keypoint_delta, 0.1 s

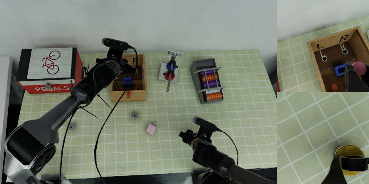R 270 856 188, 18 89 41, 90 2 -43, 51. L -39 679 433, 18 75 64, 96 1 -27, 15. Camera 909, 4 91 42, 100 -4 0

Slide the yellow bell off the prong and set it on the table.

R501502498496502501504501497 L500500500486500504514500496
